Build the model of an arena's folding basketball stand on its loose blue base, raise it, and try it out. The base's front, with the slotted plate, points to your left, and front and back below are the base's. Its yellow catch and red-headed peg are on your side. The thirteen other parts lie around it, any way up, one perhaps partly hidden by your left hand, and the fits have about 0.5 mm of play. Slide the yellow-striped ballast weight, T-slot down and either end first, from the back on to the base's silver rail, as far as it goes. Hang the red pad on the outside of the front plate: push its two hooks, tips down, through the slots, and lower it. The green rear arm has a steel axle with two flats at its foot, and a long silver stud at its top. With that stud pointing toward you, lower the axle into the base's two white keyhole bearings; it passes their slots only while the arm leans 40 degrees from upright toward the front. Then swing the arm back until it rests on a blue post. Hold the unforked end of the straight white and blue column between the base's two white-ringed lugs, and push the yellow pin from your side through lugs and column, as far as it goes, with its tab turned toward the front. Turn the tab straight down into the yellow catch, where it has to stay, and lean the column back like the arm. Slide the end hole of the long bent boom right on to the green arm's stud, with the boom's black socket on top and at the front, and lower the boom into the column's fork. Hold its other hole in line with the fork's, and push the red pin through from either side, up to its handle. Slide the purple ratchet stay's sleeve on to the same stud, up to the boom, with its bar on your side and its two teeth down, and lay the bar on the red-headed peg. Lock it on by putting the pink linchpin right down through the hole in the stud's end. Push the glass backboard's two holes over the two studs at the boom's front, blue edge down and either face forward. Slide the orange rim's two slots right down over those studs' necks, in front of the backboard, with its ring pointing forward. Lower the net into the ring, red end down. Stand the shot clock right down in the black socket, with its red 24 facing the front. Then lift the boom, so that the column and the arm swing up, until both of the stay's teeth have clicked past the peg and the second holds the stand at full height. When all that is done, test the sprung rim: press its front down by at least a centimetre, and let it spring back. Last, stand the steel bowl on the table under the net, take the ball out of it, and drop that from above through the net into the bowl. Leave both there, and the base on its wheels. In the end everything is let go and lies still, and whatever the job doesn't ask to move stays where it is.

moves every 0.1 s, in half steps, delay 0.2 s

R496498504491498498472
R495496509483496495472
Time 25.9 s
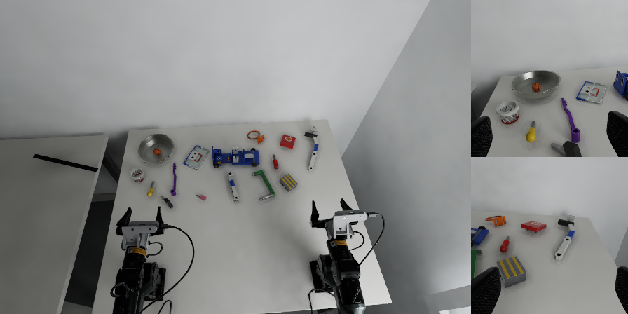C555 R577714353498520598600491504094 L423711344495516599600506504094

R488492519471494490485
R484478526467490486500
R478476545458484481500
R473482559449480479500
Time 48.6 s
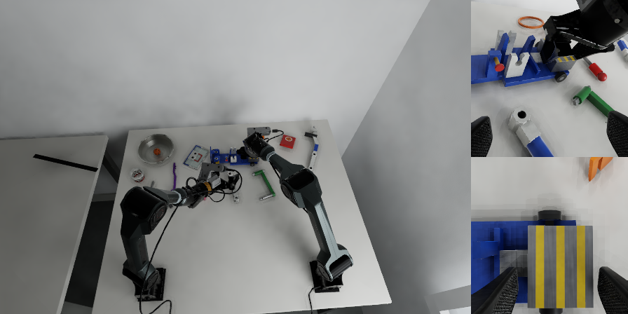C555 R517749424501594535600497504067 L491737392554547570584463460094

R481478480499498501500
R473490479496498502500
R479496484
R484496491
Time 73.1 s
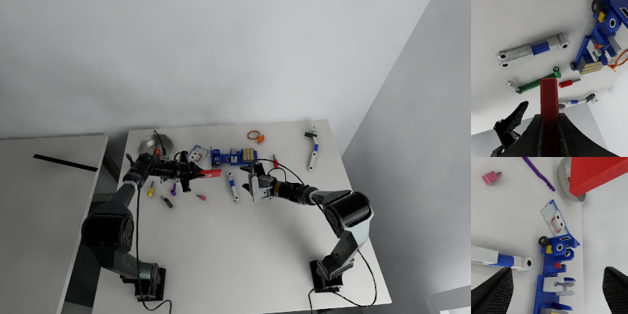C555 R506726385424542550490416554074 L468711380563572529494467594013

R508524497493502496500 L462524557544530559490
R507522495493502496500 L461522564544530559490
R505522494494500495500 L463516571544532559490
R505522494494500495500 L466508577547532558490
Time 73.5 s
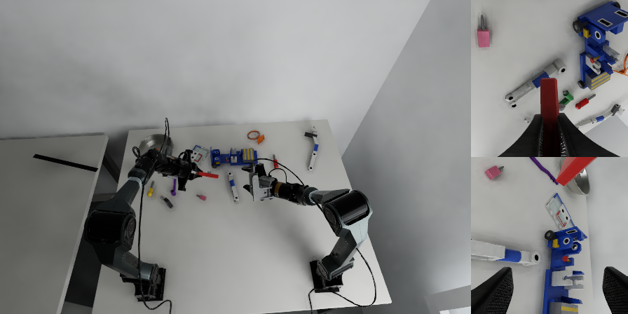C555 R507728385425543551491418557074 L465716384548582530524455586013

R504518496 L469502582550534558490
R504514496 L470496586553536558490
R501506499 L474490595553538558490
L475486599554540557490
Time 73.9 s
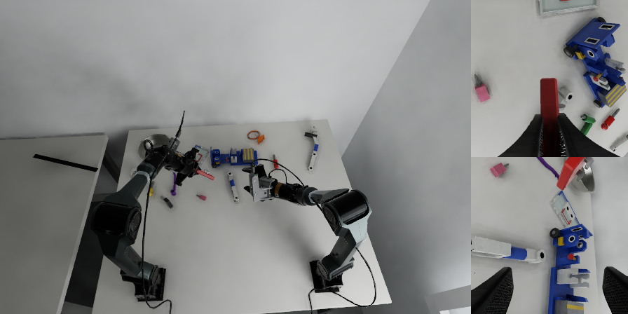C555 R507729385426545550490419558074 L462720389534588533549454574013

L480484603555542558490
L484482607555544558490
L490486610553546558490
L494490614553548558490
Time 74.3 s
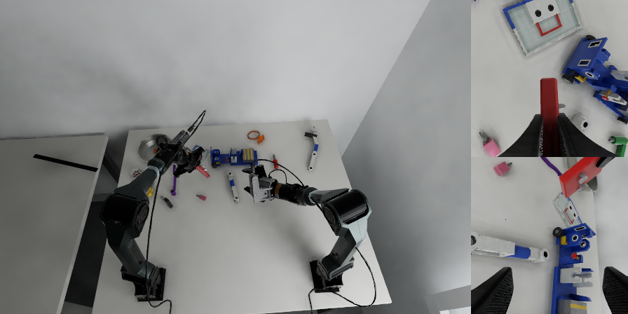C555 R508730384426546549490420559074 L460726399516590541578463551013

L496478591546536542490
L499462569540526525490
L503448554533516511490
L505444548531512504490
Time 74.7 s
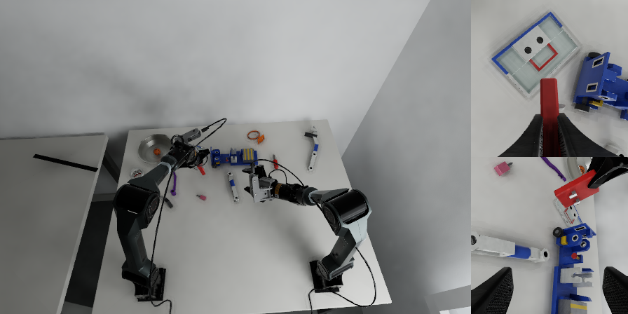C555 R508730384426546549489420559074 L458732407504588546592478534013

L507444546531512504490
L505446545530512506490
L506464559531522517490
L508488569530530530490
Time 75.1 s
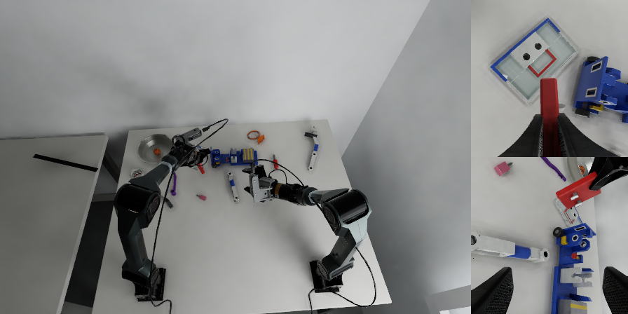C555 R508730384426546549489420559074 L459731408504587549592478532013

L512508565526534534490
L513524555520532534490
L516520544516528528490
L519510542514524523490
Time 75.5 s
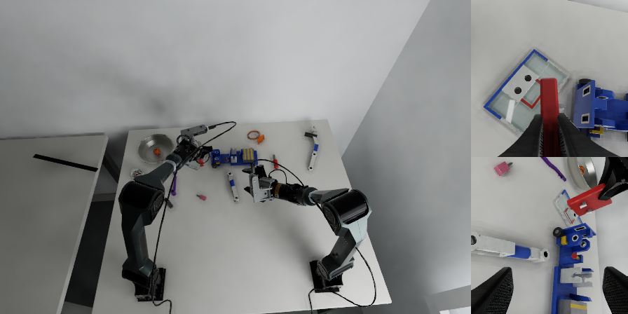C555 R508730384426546549489420559074 L459731417500582558598488517013

L527498533514518515490
L535490524512514511490
L528486517510510504490
L518484513509508502490
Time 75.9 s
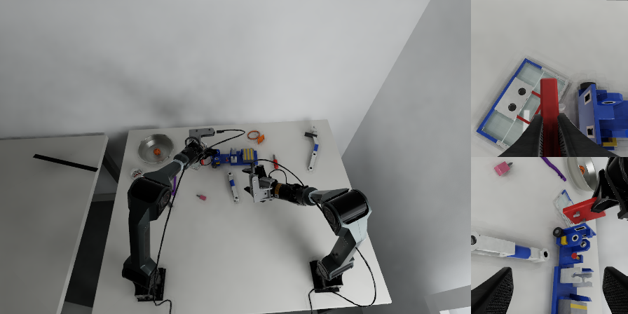C555 R508730384426546549489420559074 L462736421497580560600499507013

L505484510506506503490
L502484510506504503490
L502484510507506504490
L500486508506506503490
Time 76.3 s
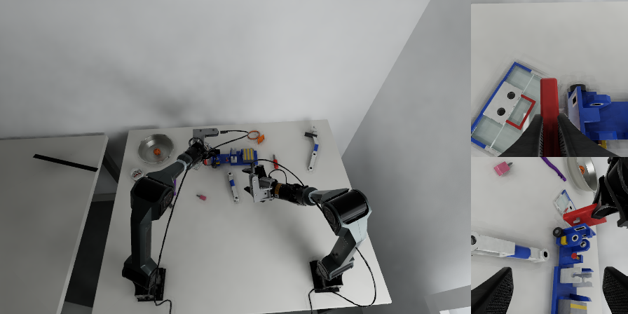C555 R508730384426546549490420559074 L465736422497579562600499505013

L500488506506504503490
L500490506504504501490
L500490506
L500492503
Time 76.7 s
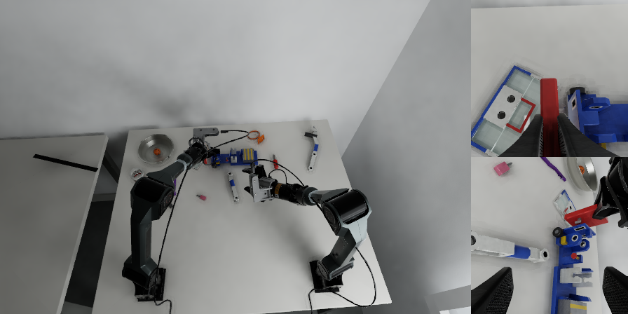C555 R508730385426546550490420559074 L465735422497578563600501503013

L499494501
L499494501
L500496500
L500496500
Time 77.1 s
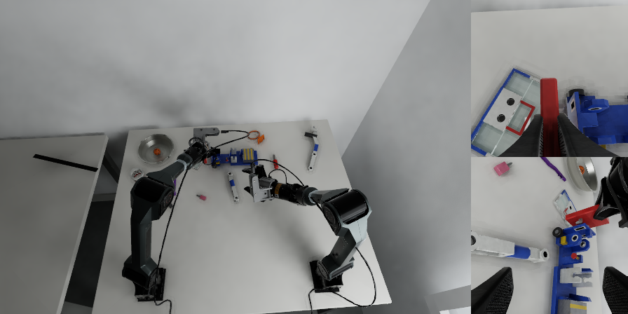C555 R508730385426546550490420559074 L465735423498578563600501502013

hold
hold
hold
hold
hold
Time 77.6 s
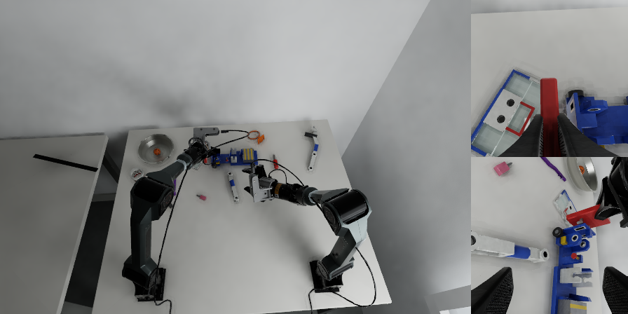C555 R508730385426546550490420559074 L465734423498577563600500502013

L503500500
L506502500
L506502500
L510502501
L513502501
L514502499
L514506499
L513508498
L508510497
L507512498
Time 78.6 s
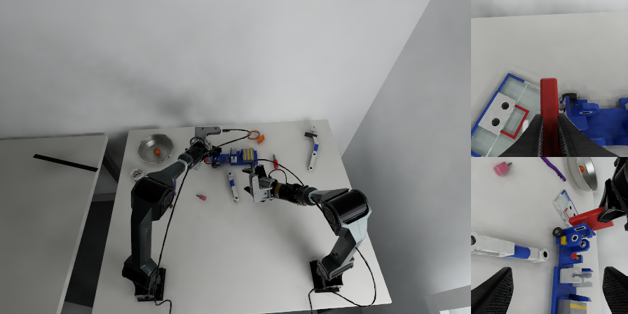C555 R508730385426546550490420559074 L467733423499577564600500502013

L507512498
L507512498
L507514498
L507512498
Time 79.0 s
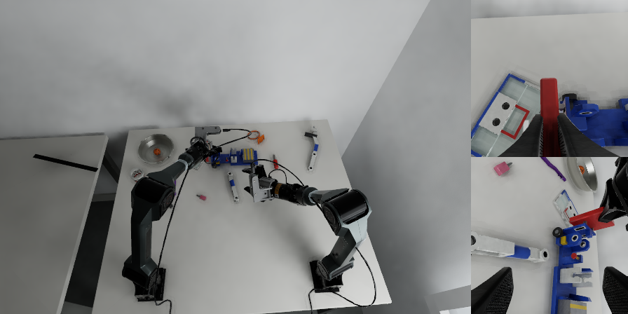C555 R508730385426546550490420559074 L467733423498577564600500503013

L507510498
L507506498
L506502500
hold
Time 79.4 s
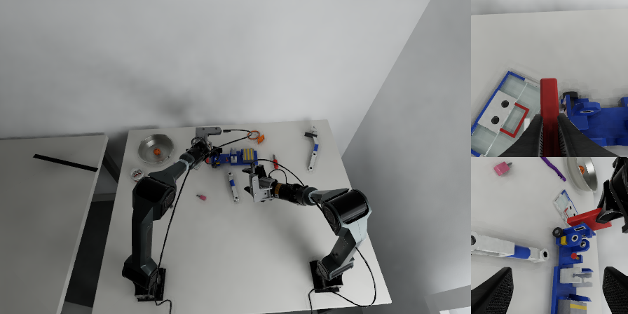C555 R508730385426546550490420559074 L468735423498577563600501503013

L496498502
L494498500
L493498502
L494500500
L494500500
hold
L504500498501498501490
L510500498
L510500498
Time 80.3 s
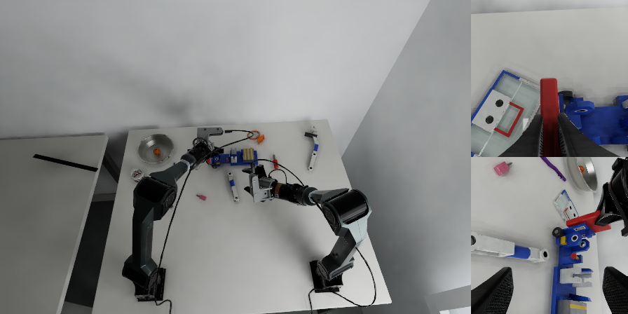C555 R508730385426546549490420559074 L469734423498577564600500503013

L507502498
L506502500
hold
hold
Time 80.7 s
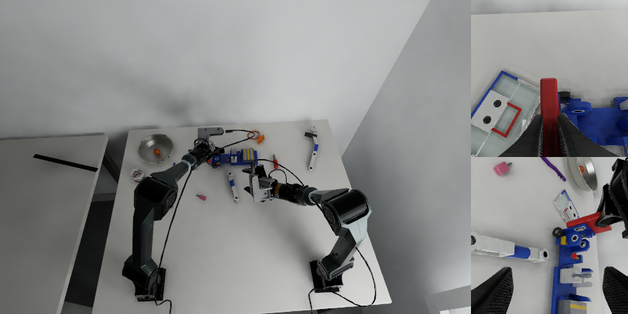C555 R508730385426546549490420559074 L469734423498577564600500503013

hold
L501504499
L503508500
L501510501
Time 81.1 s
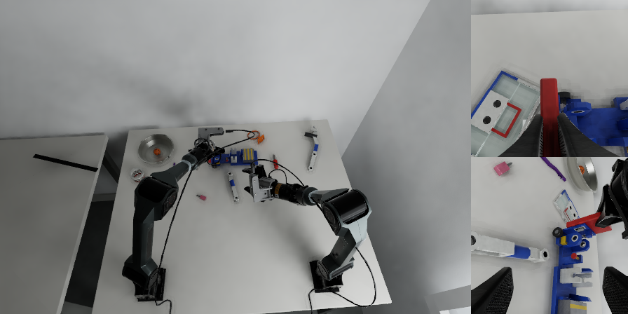C555 R508730385426546549490420559074 L470734423498577564600500503013

L500512500
L500512500
L500512500
L499510499
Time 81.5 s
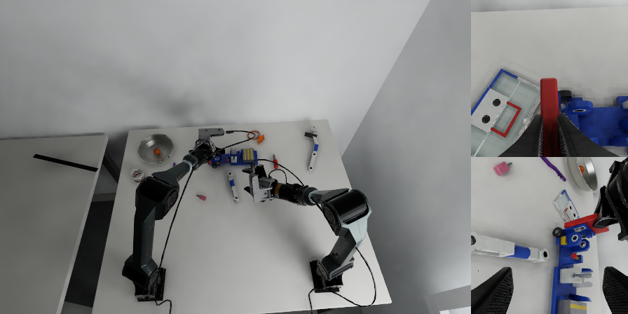C555 R508730385426546549490420559074 L470736423497577564600501504013

L499508499
L499506499
L499506499
L499506499
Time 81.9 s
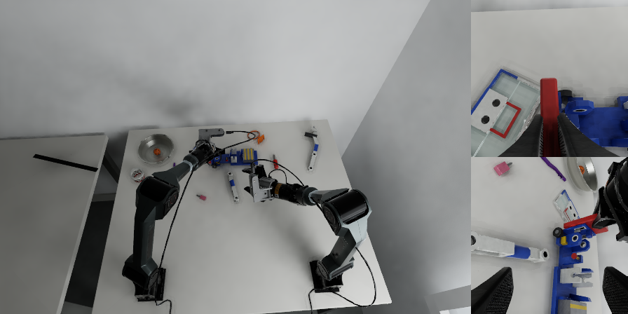C555 R508730385426546549490420559074 L470736423497576564600501504013

L499506499
L499506499
L499504499
hold
hold
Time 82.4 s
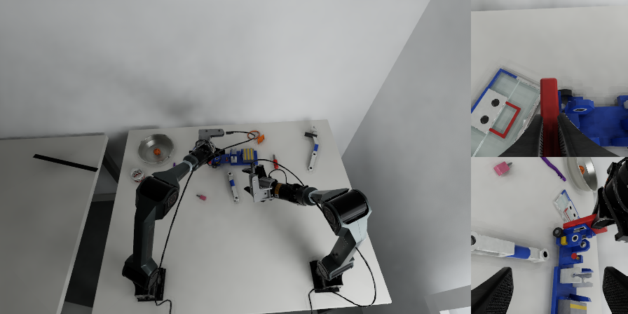C555 R508730385426546549490420559074 L470737423497577564600501503013

hold
L500500500500500500520
L499498499500500500520
L499498499500500500516
hold
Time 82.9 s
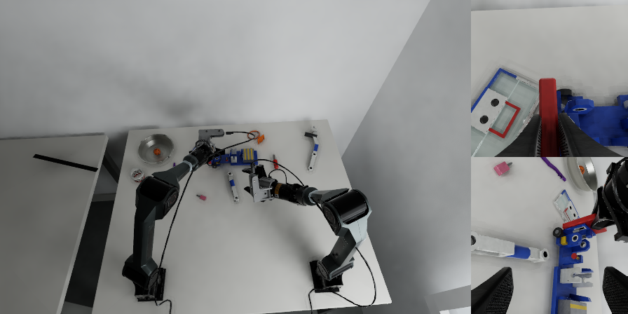C555 R508730385426546549490420559074 L470737423497576564600501503023

hold
hold
R509502511497508500460 L499484486
R517506523493518499460 L500468473
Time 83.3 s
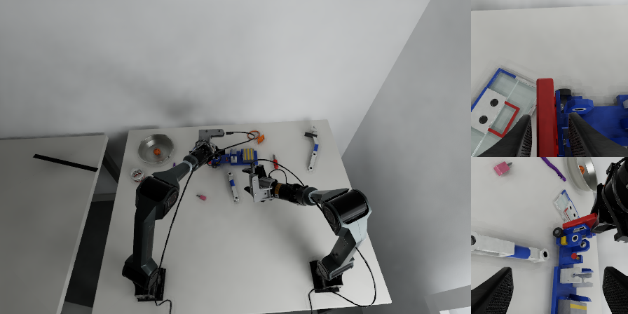C555 R508730385426546549490420559074 L470737423498576564600500503032

R529508540487530499469 L506452452497498489500
R537510549482538500489 L516444434493496481500
R547512556475548501500 L543454426490498464500
R554514557470556503500 L563466425488500454500
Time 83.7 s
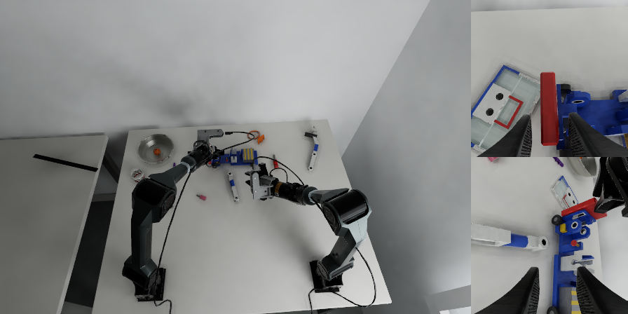C555 R512732389434550556496423564030 L470731417500577564600496504032

R559516551468560506500 L580482438493506454500
R562516542465562506500 L591490453499512456500
R558518528462560509500 L586492467504512463500
R556518518464560510500 L578490476505510467500
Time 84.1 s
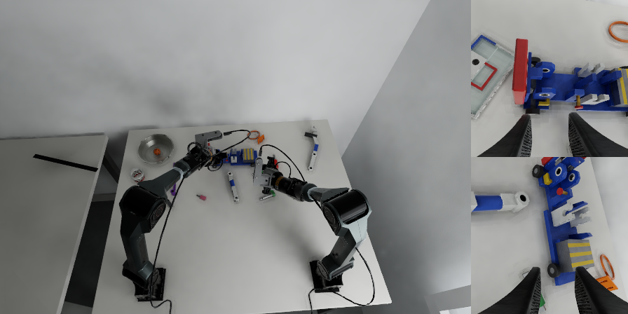C555 R522735398453559566520435573030 L479727406517578560597475504032

R551516506462558512500 L564486483506506470500
R548516498462556512500 L557484487507506471500
R540516485461554513500 L539486495506504478500
R536514476461552513500 L527488500505502486500
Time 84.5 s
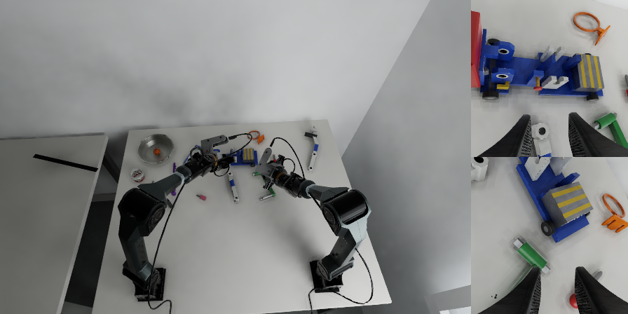C555 R530738401470570565547451573030 L487727402529575559593464500032

R528514466460552515500 L519488503504500490500
R522512458458550513500 L517488505504498490500
R514508451458546513500 L516490506505498491500
R509506446461540513500 L516490506504498490500
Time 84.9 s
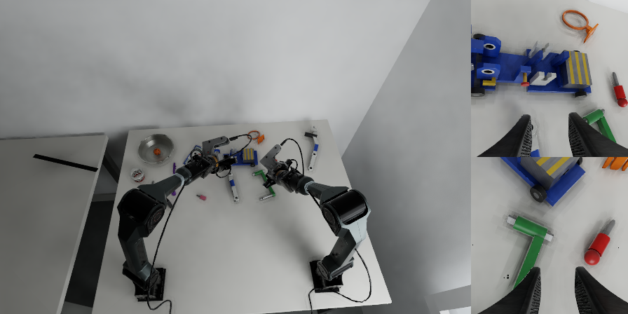C555 R536742397484583554576475560030 L490726401533574559592461498032

R504502447465532512500 L512492505504500493500
R500500449468526509500 L507496504
R498502455473520506500 L504498501
R498502460478516504500
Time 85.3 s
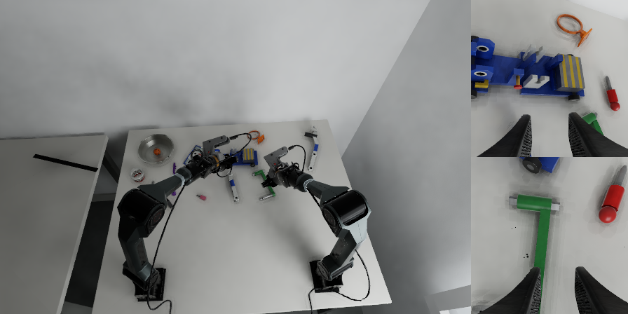C555 R536743390487591540590494544030 L491725402535571561590457498032

R499514472483508501500
R499522483489502498500
R501520487491498495500
R504516487493496493500
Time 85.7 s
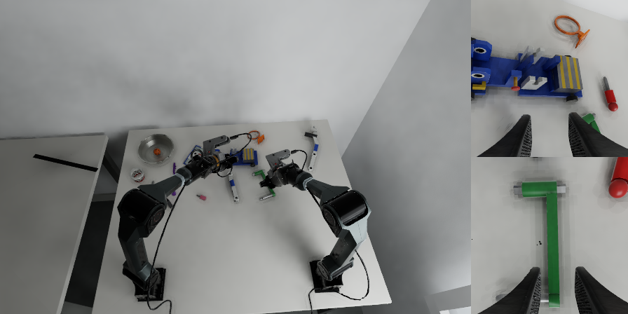C555 R535744387486593533594502535030 L492725402535571561590457498032

R504510490495496493500
R504506490497494494500
R505506488497494494500
R505506488497494494500
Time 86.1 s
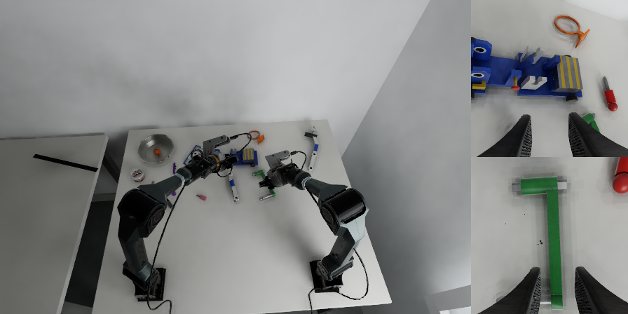C555 R535745387486594532594502534030 L492725402535571561590457498032

R505506488497494494500
R505506488497494494500
R507506490497496494500
R505504491
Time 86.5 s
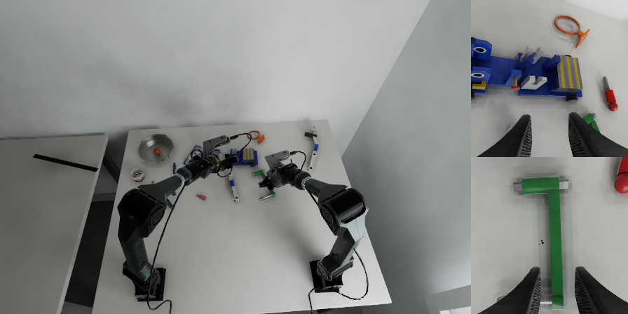C555 R534745386486594532593501536030 L492725402535571561590457498032

R504502496
hold
hold
hold
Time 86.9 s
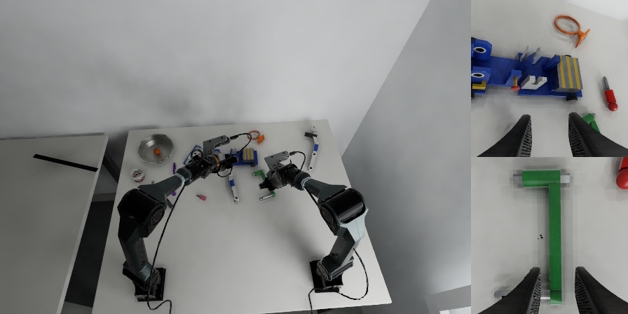C555 R535746386488594531593500537030 L492725402535571561590457498032

hold
R499510501
R497520506
R495530509
R494532513
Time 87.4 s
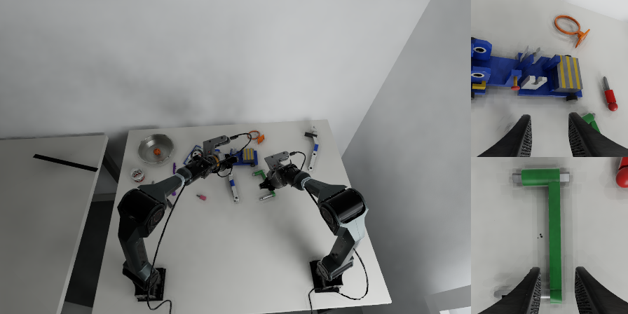C555 R535747385488595530593500537030 L492725402535571561590457498032

R494522513
R494518513
R493518510
R492518512
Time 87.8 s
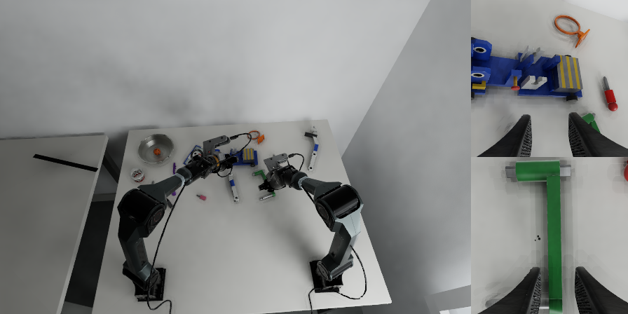C555 R535751386489595529593500537030 L492725402535571561590457498032

R492518512
R494518513
R494516513
R492512512
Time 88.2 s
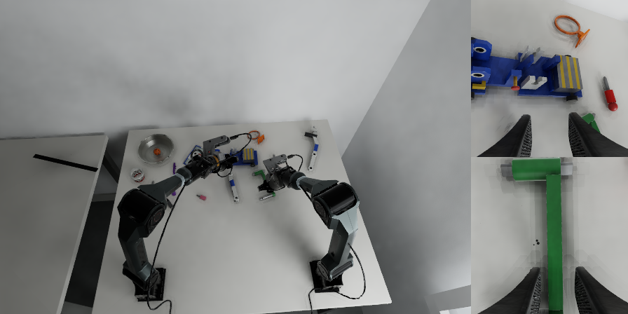C555 R535754387489595529593500537030 L492725402535571561590457498032

R493504510
R493500507
R493498507
R493498507
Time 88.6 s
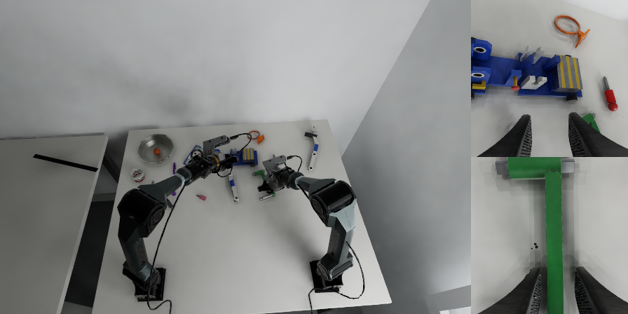C555 R534756387489595529593499537030 L492725402535571561590457498032

R495498509
R495498506
R496498504
R497498503
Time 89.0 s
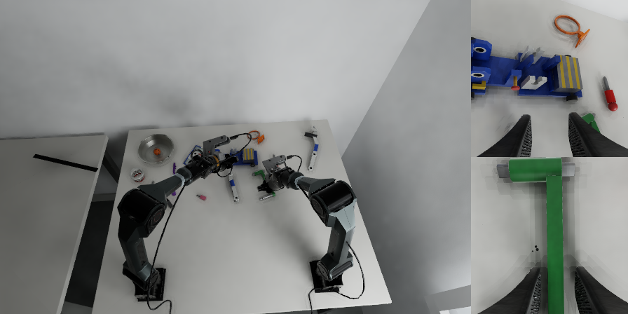C555 R534756388489595530593500537030 L492725402535571561590457498032

hold
R499498501501498501470
R499500501500498500470
R499500501500498500485
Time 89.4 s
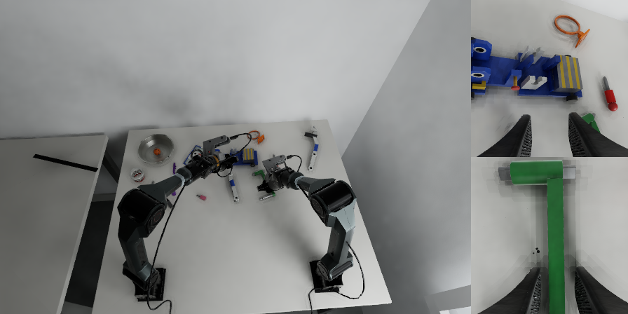C555 R534756388488595530593500537016 L492725402535571561590457498032

R500500500500500500490
R500500500500500500490
R500500500500500500490
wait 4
R500480503 L499500501504506504495
R499458504 L499500501512510508495
R486436525501498501490 L497500503520518513500
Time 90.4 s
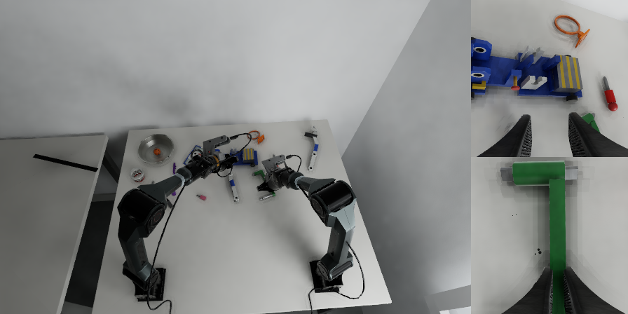C555 R534756388488594530593500538011 L492725402535571561590457498031

R474418547504496504490 L497498506526524516500
R461400576509492508490 L496494507535532524500
R454390590509488511490 L495488509544538529500
R448396590505484512490 L493484507550540531500
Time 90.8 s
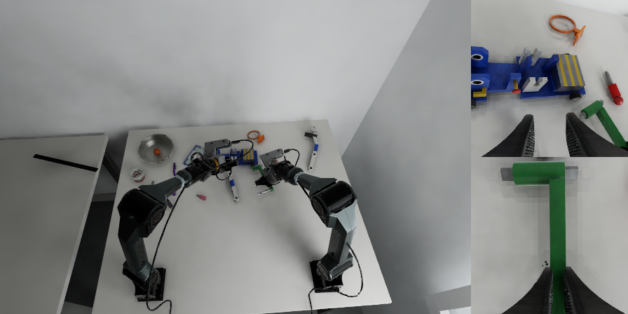C555 R530748393486594530592501539011 L491727402537568563592464485028

R442408582502482513490 L492480506554540535500
R441426563501478514490 L489478506556536534500
R442438550501478514490 L488474508556532534500
R448446537501480514490 L492474506556532534500
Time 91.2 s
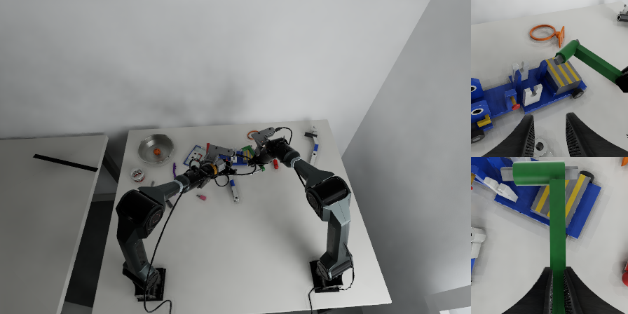C555 R518733409476592531587506550011 L491727401543558570588491453028

R452450529501482514490 L493472505554532535500
R461450522501484514490 L497472503554530535500
R467452519502486513490 L503472500556530537500
R481456509503492511490 L508472497557530538500
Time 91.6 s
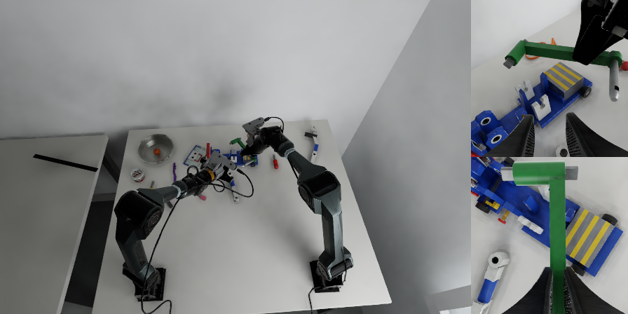C555 R510729415468591526580511559011 L490726401547547575576521439028

R490460505503496508490 L511474497556530540500
R499464501503500508490 L518478492556530540500
R500464500503500508490 L524484489553530540500
R501464501503502508490 L529488486553530543500
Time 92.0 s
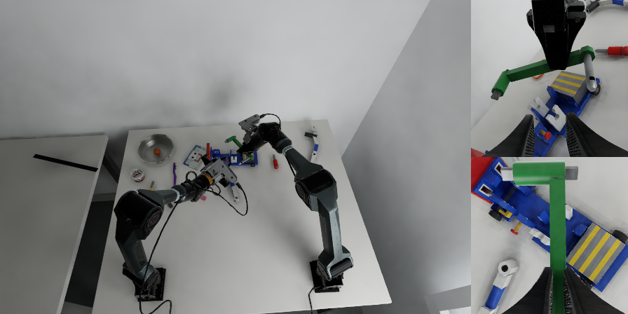C555 R507729416465590525577513563011 L490723400551536578557554438028

R501464501505502507490 L532494486553530543500
R500466500503502506490 L530494484550528540500
R499470499 L529494483547526534500
R499478499 L525494485541522529500
